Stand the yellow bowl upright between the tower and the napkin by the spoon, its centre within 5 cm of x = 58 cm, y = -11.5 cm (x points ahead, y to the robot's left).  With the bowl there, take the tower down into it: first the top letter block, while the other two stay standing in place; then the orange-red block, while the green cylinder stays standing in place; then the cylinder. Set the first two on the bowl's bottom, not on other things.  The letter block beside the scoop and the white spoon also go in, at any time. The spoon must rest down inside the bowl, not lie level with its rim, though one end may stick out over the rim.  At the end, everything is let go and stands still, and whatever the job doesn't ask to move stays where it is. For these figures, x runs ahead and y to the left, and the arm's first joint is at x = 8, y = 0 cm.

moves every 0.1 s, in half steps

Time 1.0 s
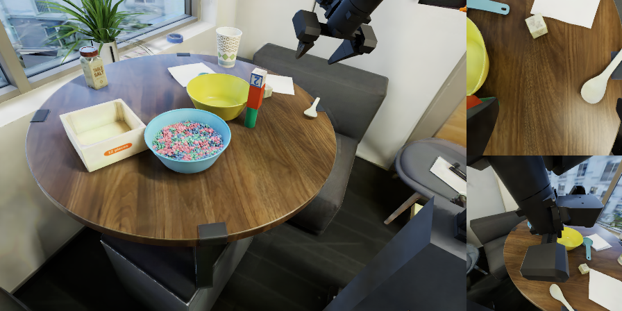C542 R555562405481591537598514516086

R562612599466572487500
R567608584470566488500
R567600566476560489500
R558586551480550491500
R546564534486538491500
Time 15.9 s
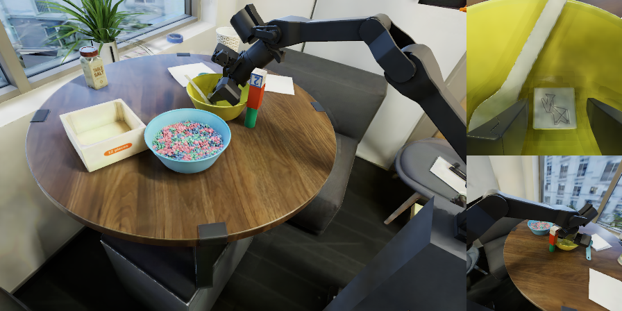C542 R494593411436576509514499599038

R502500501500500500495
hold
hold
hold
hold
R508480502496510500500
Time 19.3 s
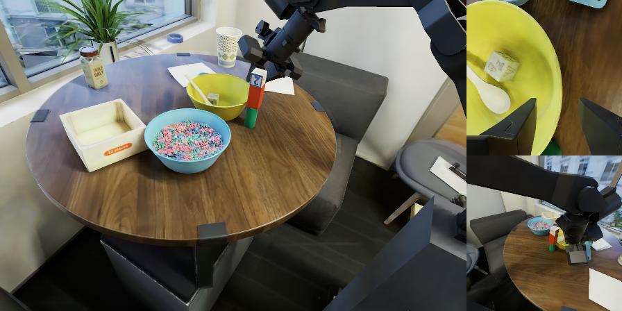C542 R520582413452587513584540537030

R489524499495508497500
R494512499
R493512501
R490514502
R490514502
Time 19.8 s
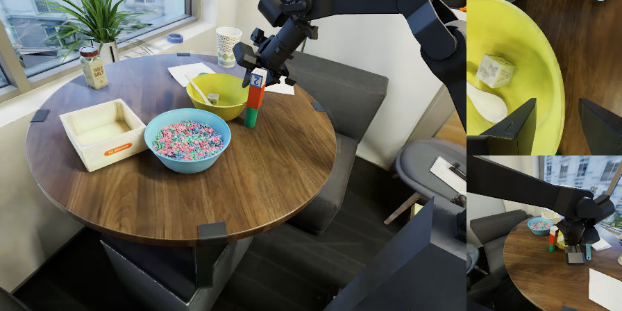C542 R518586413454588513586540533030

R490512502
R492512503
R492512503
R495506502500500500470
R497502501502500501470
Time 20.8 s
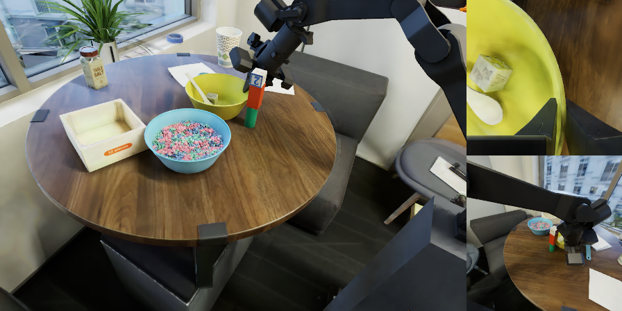C542 R516589413454588513585540533003

R497476501
R494468499
R490464498
R494480499
R498492499
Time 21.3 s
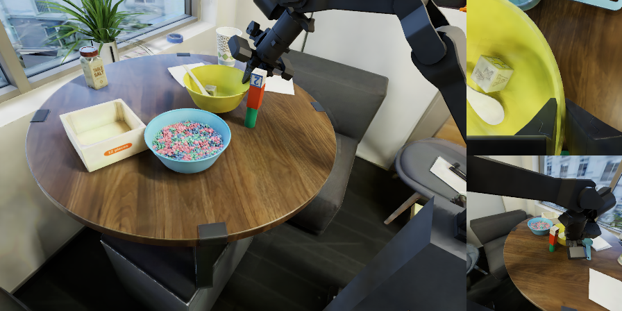C542 R515583413454588513585540534003

hold
hold
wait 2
R504502511
R510504520500502500498
R515502525500506500498
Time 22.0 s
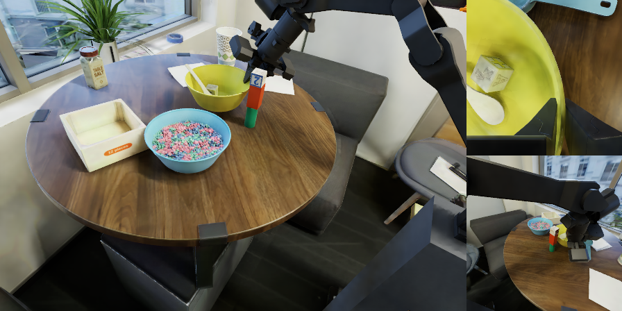C542 R516583415454588513586540533003

R518502524500508500498
R518500519500510500498
R521498516500512500498
R524498515499516502498
R525496514499518502498
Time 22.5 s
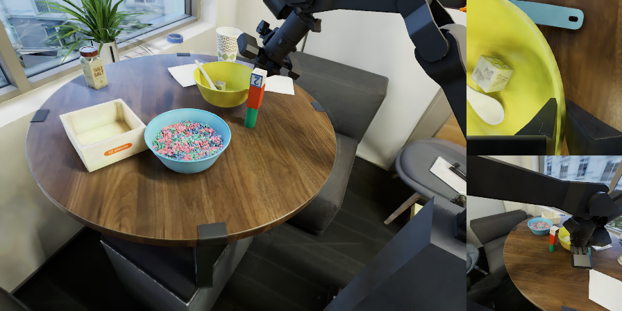C542 R521583419455588517588540525003

R526494510500520500498
R525494507500520500498
R526496505500520500498
R527494504500520500498
R528494502500518500498
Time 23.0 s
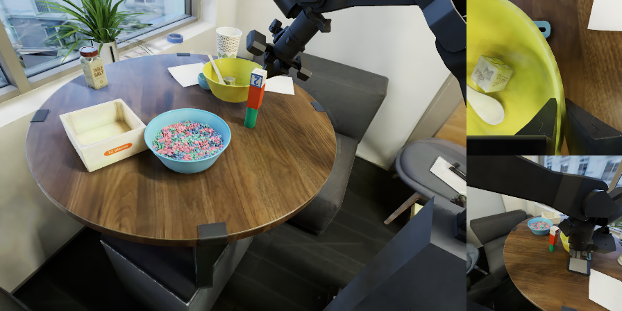C542 R528582421460588526591540507003

R529494500500518500498
R527494499500516500498
R527494499500516500498
R528494497500514500498
R528496497499512502498
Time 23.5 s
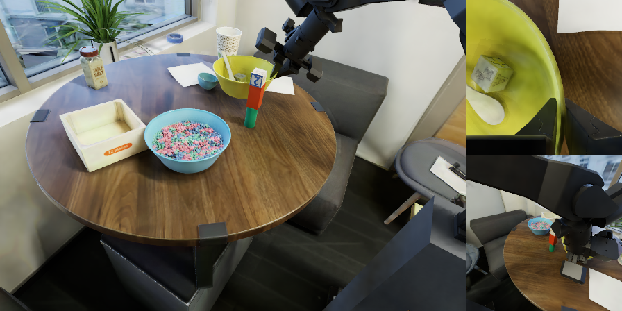C542 R534581421463588530592540496003

R528496497500510500498
R528496496500510500498
R527496495500508500498
R527498495
R525498494500504500498
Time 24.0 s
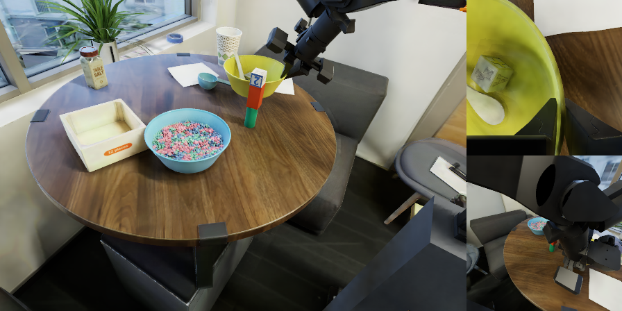C542 R542580420465588533591540489003

R527500495
R527500495
R527500495
R528502493500496500498
R528502493500494500498
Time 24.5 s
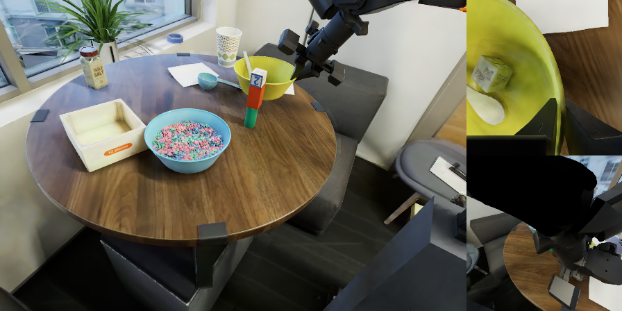C542 R548580419466588533591540488003

R527502495500492500498
R525504494500492500498
R525506494500490500498
R525508494500490500498
R523510493500488500498
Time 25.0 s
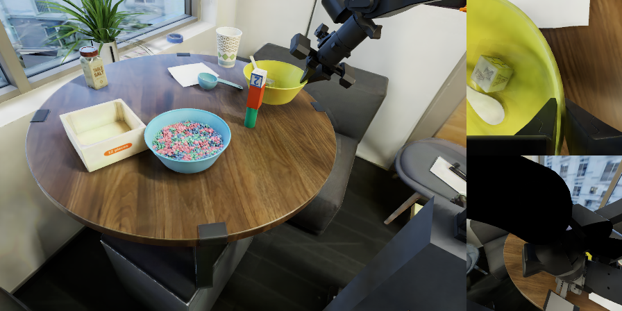C542 R555581417463588530591540495003

R523512493500486500498
R520514494500486500498
R520518496500488500498
R517520497502488501498
R514522498500490500498
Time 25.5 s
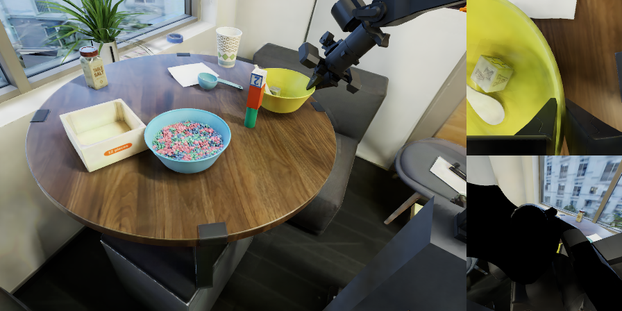C542 R560585416460588526591540506003

R510524498500492500498
R504522500
R503516499500498500522
R501506498500498500522
R500500500500500500518
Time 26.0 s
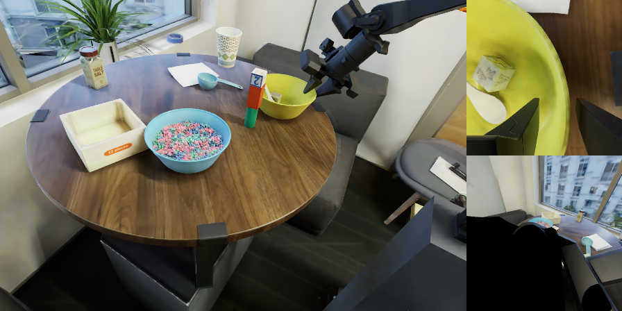C542 R562589416459588525591540508026

hold
hold
hold
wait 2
R502474490499490497500
R506448483498482495500
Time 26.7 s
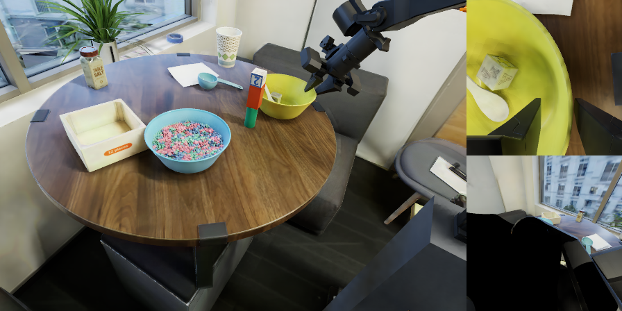C542 R562586415459588523591539511024

R495426478499472493509
R486424474497466492509
R477420474497462492519
R472424474497464492513
R483456484498478495507
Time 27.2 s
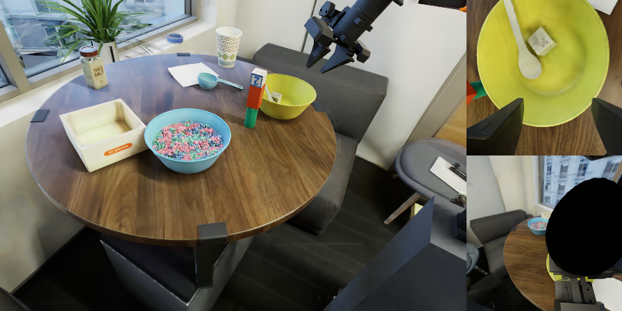C542 R558568410460591511587534534049

R494488493498492499500
R500504500
hold
hold
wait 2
R485498495503492497500
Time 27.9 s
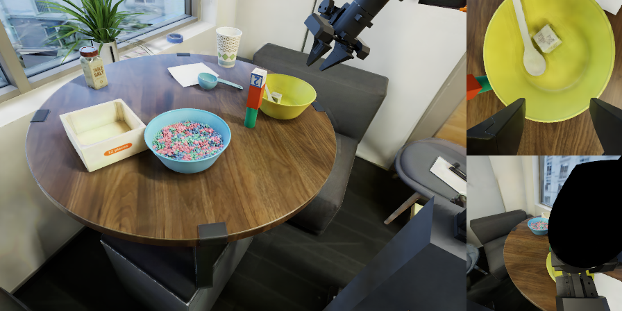C542 R557566409460591509586534538046

R442490482516468490500
R393478460530440483500
R362470436540420481500
R362468421540416481500
R383474420536428484500
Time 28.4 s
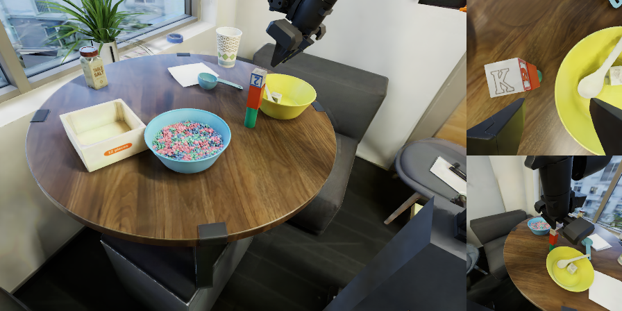C542 R529560395466593512552507585046

R427482444525452489500
R471494478511480496500
hold
hold
hold
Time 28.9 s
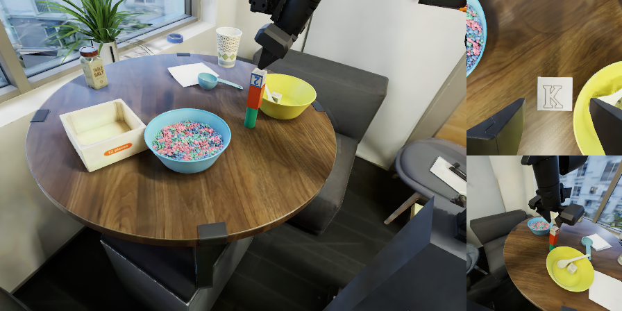C542 R522559391467593515539499592046

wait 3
R497510501
R495518502500502500500
R491522505
R491522505
R494524504
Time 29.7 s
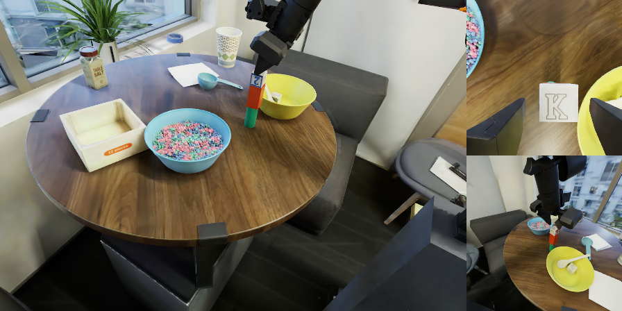C542 R521562391467593515540499592046

R494526504
R494524504
R496520505
R497510501500502500477
R500504500500502500477
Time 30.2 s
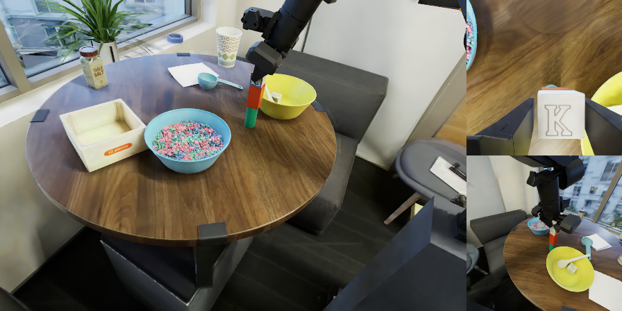C542 R520567391467593515540499592033

R500502500500502500490
hold
hold
hold
R508484506505496504506
R515468511508494510500
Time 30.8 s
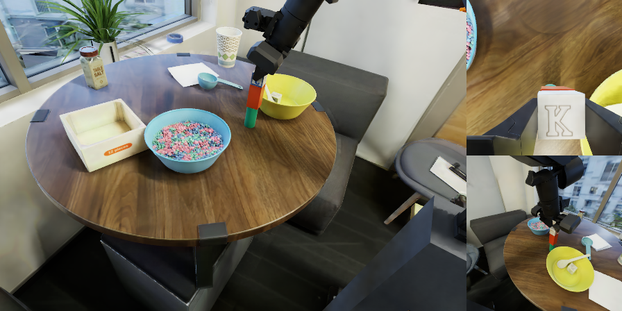C542 R521566392466592517540498592027

R523456517512490517500
R530454521513490519500
R520472514508494512500
R505490504
R497500497
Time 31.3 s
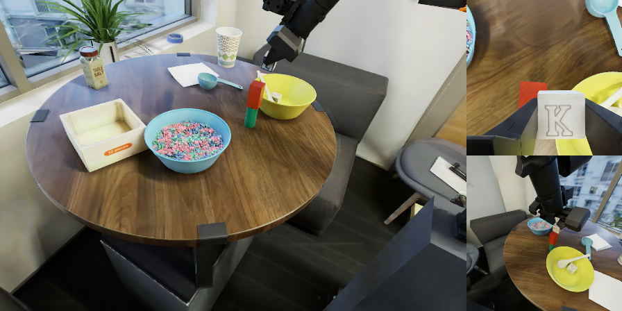C542 R525559395456587520535496594027

hold
hold
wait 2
R522540528497500492500
R582630575491502476500
R641702600485502466500
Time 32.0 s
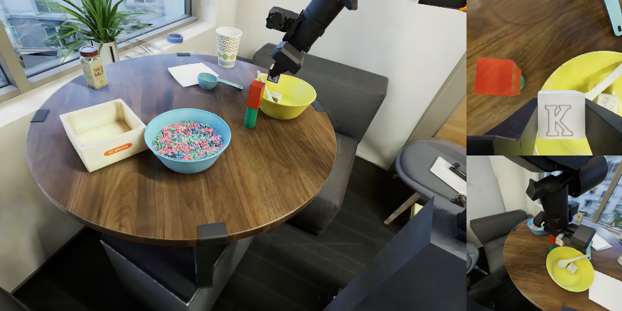C542 R535575404464592517536497593027

R634680573485502471500
R567582526492500488500
R512514503
hold
hold
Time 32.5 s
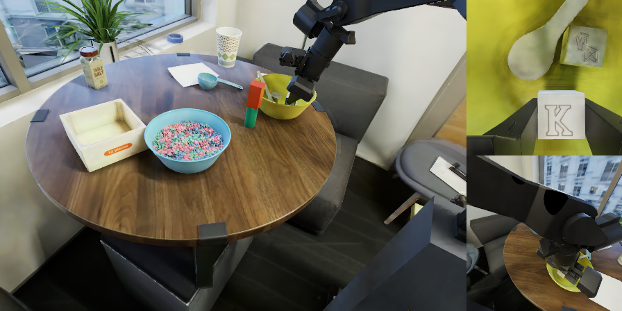C542 R548591410473595512536498593027

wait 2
R497510501500496504500
R495520502501492512500
R495526502502492510500
R499524502502496505500
R498512499501498503514
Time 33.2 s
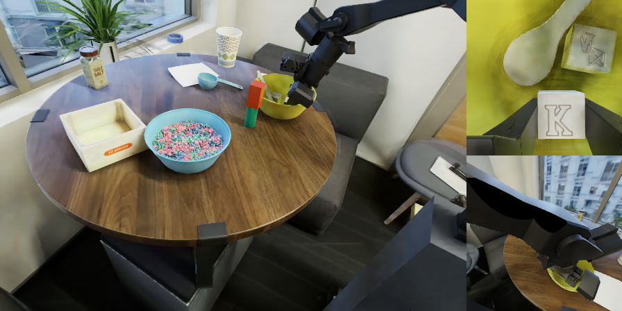C542 R547596411466593512532499595030

R500506500500500500510
R500500500500500500505
hold
hold
hold
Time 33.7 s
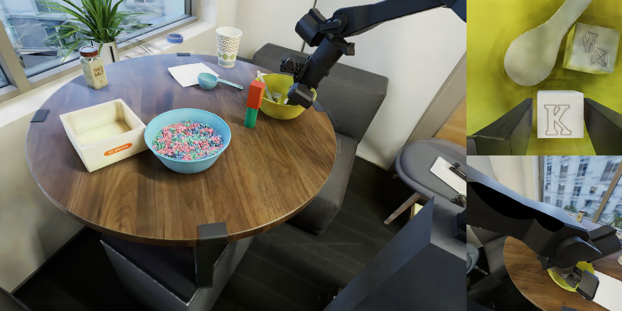C542 R547596411466593512532499595036

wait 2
R498476495501502498500
R496454489500504496500
R480428477503508495500
R467418467503510493500
R455416459504510491507
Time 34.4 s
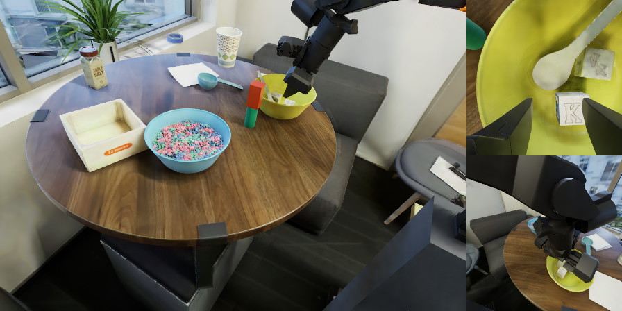C542 R542582405471595515536497593037

R450420460504512491507
R450430460502512492507
R452438460501508494500
R473466477
R494488495
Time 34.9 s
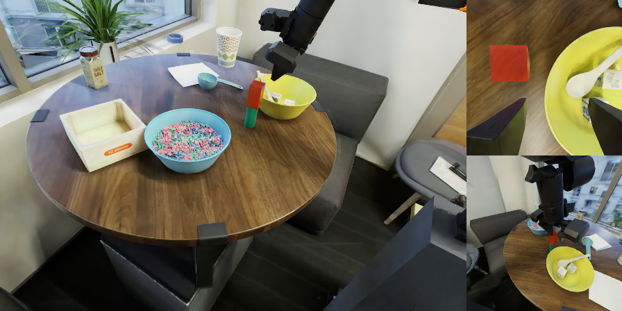C542 R532568397477596518542493591045

R503502503
hold
hold
hold
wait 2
R479498488498500504500
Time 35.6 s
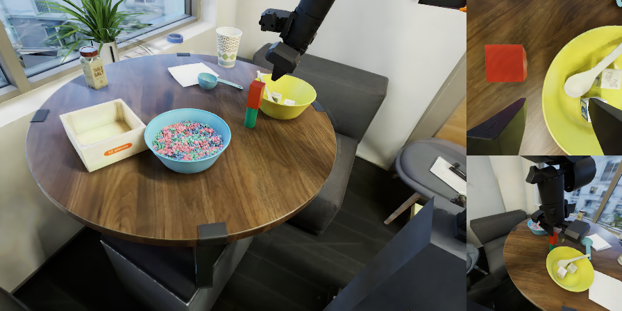C542 R532568397477596518542493590045

R439492461494498513500
R428494451492496516500
R458496472495496511500
R491500496
hold
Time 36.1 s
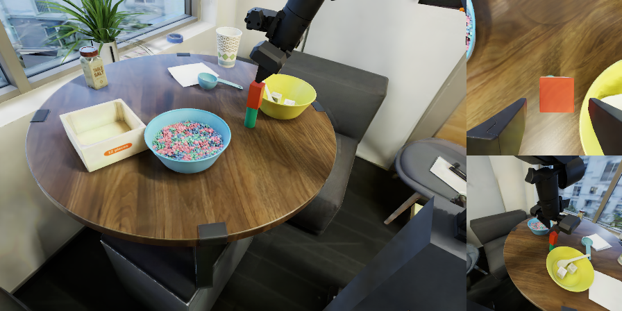C542 R522567391470594514541500591045

hold
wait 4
R499510502
R497518503
R494522504
R494520504
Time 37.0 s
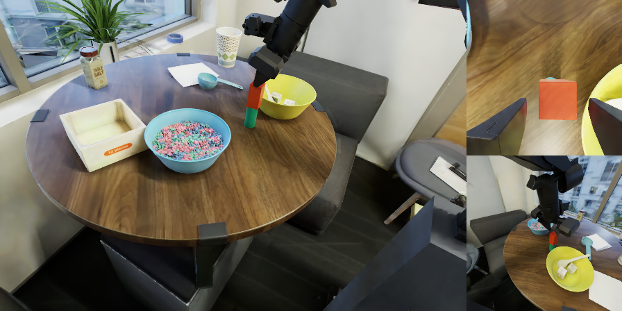C542 R522570391470594514541500591045

R495522502
R493524501
R495522502
R495520502
R497512501500502500478
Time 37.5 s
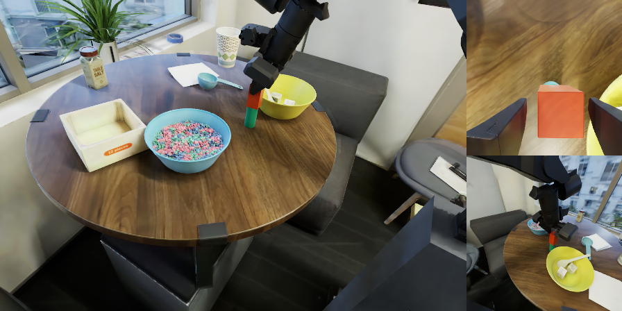C542 R520575392470594514540500591045

R497504501500502500478
R500500500500500500490
hold
hold
hold
R506482505497496501506
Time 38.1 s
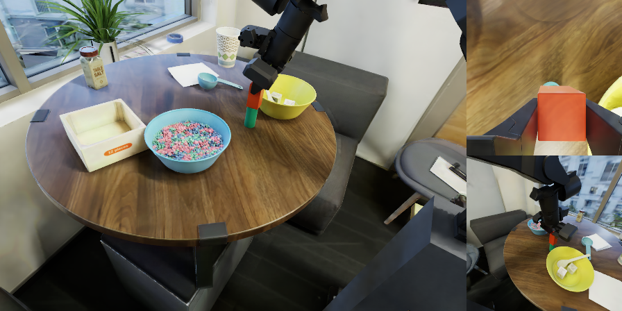C542 R520575392470594514541500591027

R513464510496492505500
R524452520492488507500
R532450526490486508500
R521470516494490504500
R506492505
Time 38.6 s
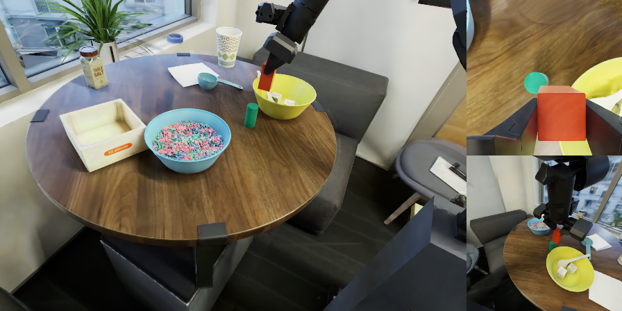C542 R526566396465594506533507594027

R496504498
hold
hold
hold
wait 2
R524516533506502496500
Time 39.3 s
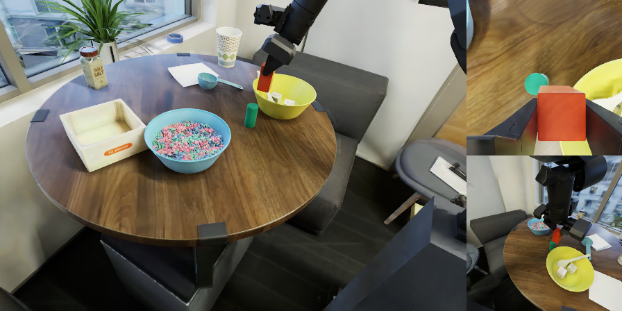C542 R525567396465594506533506594027

R583556598516508485500
R636586644522510475500
R630576619517508477500
R564538552508502488500
R510506507
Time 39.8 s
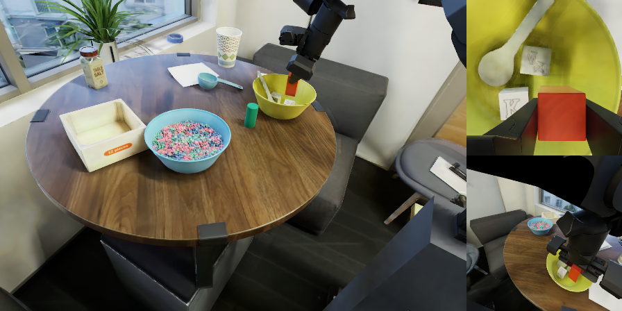C542 R548581419479596518537491592027

R495498497
hold
hold
hold
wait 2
R501508498496496505500
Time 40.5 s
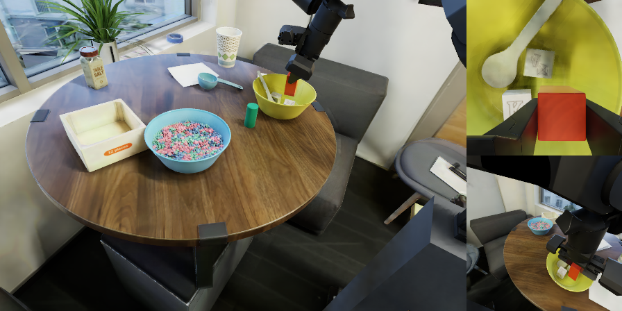C542 R548581419479596518537491593027

R501518498493494510500
R503524499492492512500
R502522501495494511500
R500520500497496507500
R500520500498496504500
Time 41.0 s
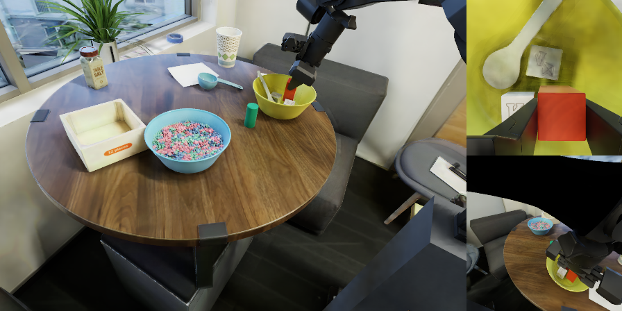C542 R548586419470595512533498594027

R500520500
R500520500
R499512502497500501514
R500504500497500501510
R500500500500500500505
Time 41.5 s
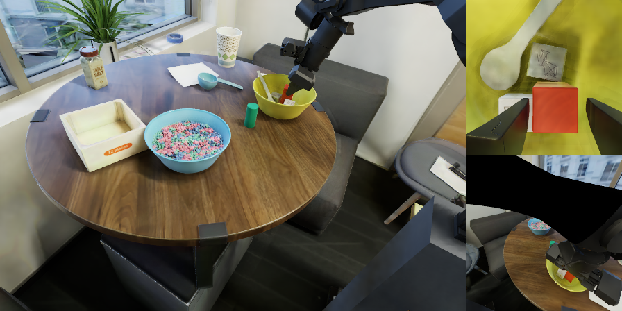C542 R548589418470595511532500595037

hold
hold
hold
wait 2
R498482499500506500500
R496462498503512499500
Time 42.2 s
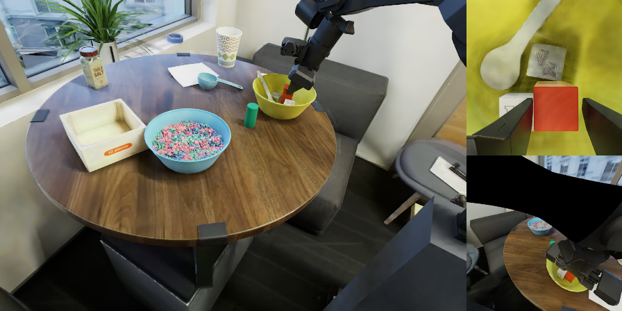C542 R548587418470595512534499594035

R481446498504520500505
R471444500507526499505
R465446499507528499509
R463448498505526498506
R477472498503516497500
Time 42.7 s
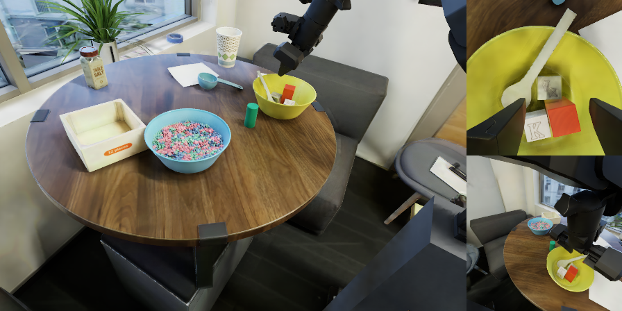C542 R541574418475594523552493585046

R494490499
R502504501
hold
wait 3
R496502498
R491504491497506501500
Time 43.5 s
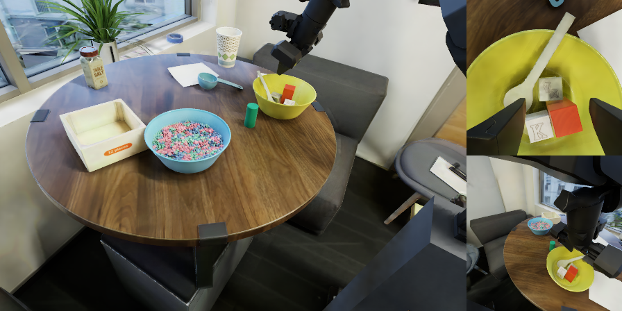C542 R540574418476594523554493584046

R482506481493516501500
R476508471491524500500
R469510466491528500500
R466512460491532500500
R464514455492536498500
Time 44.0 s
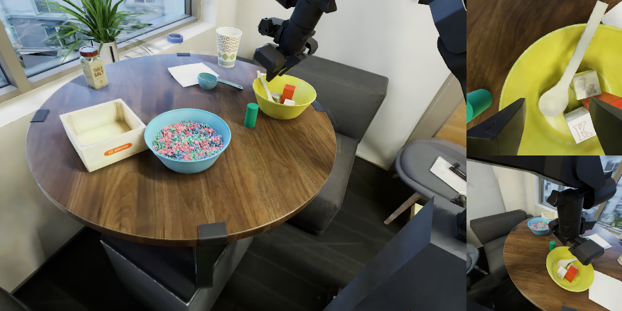C542 R534576411480596521569498572046

R462514449492540498500
R462512449494540499500
R466512449494540499500
R470512451496538500500
R471512454497536501500
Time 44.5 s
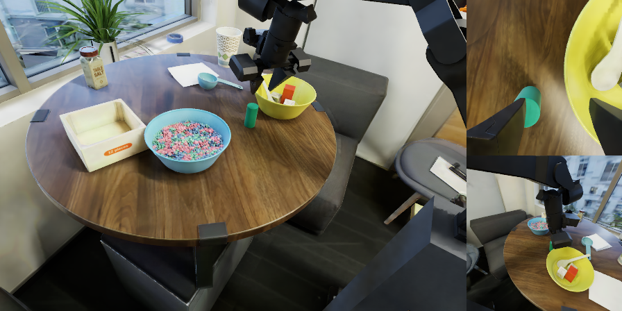C542 R525580397490597522591500542046

R475510458500532500500
R481508465500526500500
R485504475500518500500
R491502485500512500500
R498500495
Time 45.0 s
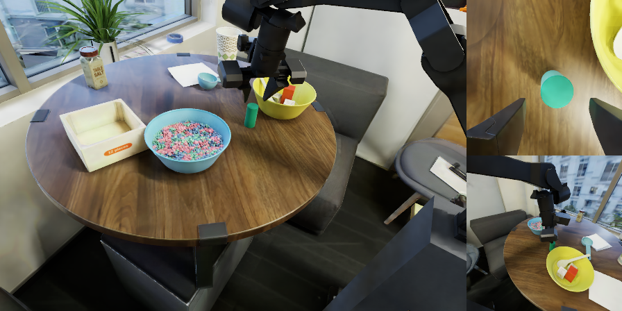C542 R521581390494597524597499526046

hold
hold
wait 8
R499510502500506500500
R499518506502514501500
R498526508504518502500
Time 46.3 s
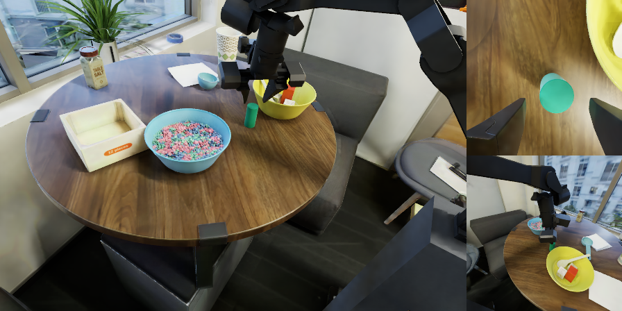C542 R521584391495597525598500520046

R498526508504518502500
R499526506502510501500
R498524504
R498524504
R497522503
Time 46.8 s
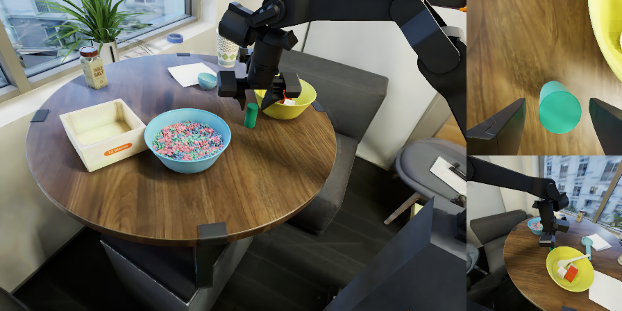C542 R521589392496596527599500513046

R498514504500500500477
R500504500500500500477
R500500500500500500491
hold
hold
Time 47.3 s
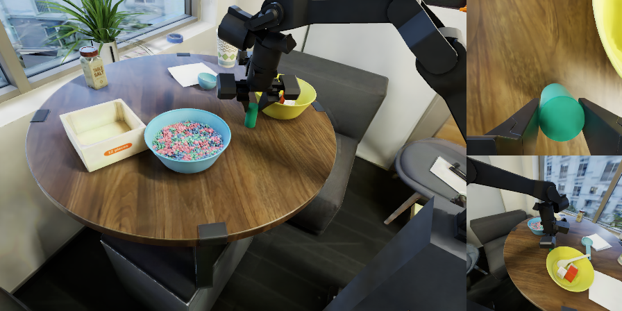C542 R521591392496596527599500513026

hold
R502480501502500501500
R504460502
R510436511506498507500
R518424519510496511500
R525422531515496516500
